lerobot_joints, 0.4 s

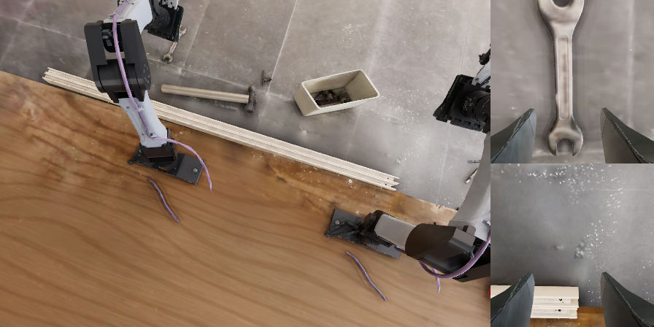R joints -7 79 84 -63 -6 -9, 308 -336 229, 54 3 -84, 6 -100 0, 42. L joints 24 106 70 -28 12 23, 378 455 42, 48 -1 -88, -3 -100 0, 41. Camera -110 22 920, 20 7 -98, 34 -94 0
{"right_j1.pos": -7.1, "right_j2.pos": 78.9, "right_j3.pos": 83.7, "right_j4.pos": -62.5, "right_j5.pos": -5.6, "right_j6.pos": -8.8, "right_grip.pos": 48, "left_j1.pos": 24.0, "left_j2.pos": 105.8, "left_j3.pos": 70.1, "left_j4.pos": -27.9, "left_j5.pos": 12.3, "left_j6.pos": 23.0, "left_grip.pos": 47}

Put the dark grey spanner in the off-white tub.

{"right_j1.pos": -7.1, "right_j2.pos": 78.9, "right_j3.pos": 83.7, "right_j4.pos": -62.5, "right_j5.pos": -5.5, "right_j6.pos": -8.8, "right_grip.pos": 48, "left_j1.pos": 22.9, "left_j2.pos": 112.6, "left_j3.pos": 77.3, "left_j4.pos": -34.0, "left_j5.pos": 9.7, "left_j6.pos": 22.9, "left_grip.pos": 48}
